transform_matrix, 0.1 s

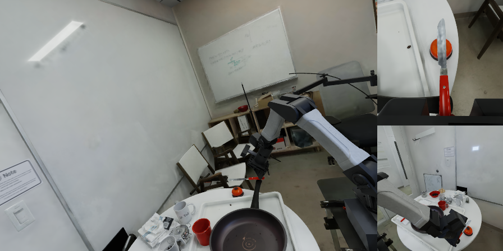R 346 -349 120, 59 -15 -80, -22 -98 2, 15. Camera 212 572 709, 41 -89 -20, -88 -33 -35
matrix: 0.779 -0.217 0.588 0.346 -0.161 -0.976 -0.147 -0.349 0.606 0.020 -0.795 0.120; gripper: 0.015

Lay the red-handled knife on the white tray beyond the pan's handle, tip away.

matrix: 0.773 -0.062 0.631 0.417 -0.046 -0.998 -0.042 -0.297 0.633 0.004 -0.774 0.123; gripper: 0.000
